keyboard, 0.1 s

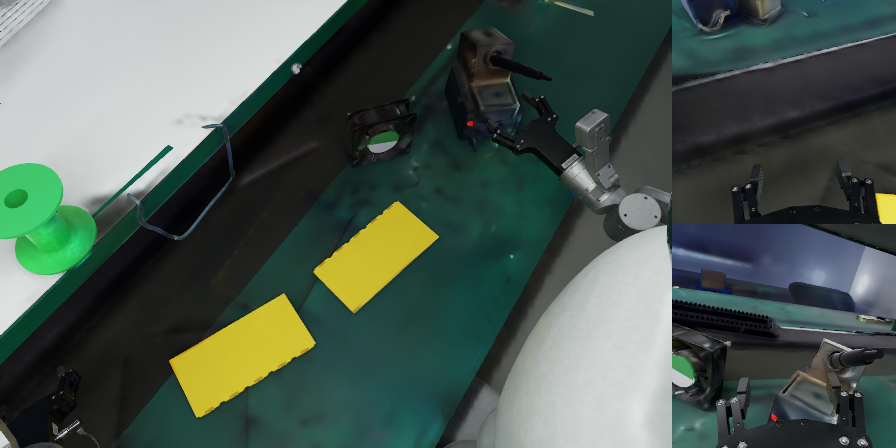R 303 700 607, -61 -7 79, 77 -26 58, 71. L -381 692 135, -49 60 64, 78 -3 63, 71. Camera 867, 0 87 49, 100 0 0

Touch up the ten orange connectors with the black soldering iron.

R> d3
